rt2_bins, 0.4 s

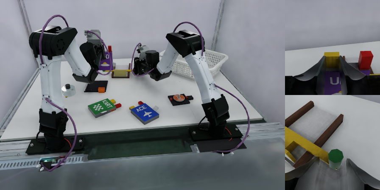R 523 -42 46, 91 38 -17, 39 -92 1, 46. L 459 157 210, 96 -11 27, -11 -99 0, 24. Camera -575 52 607, 82 -9 -56, -11 -99 0

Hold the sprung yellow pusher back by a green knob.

0 128 128 128 128 129 128 122 128 128 128 128 128 128 255
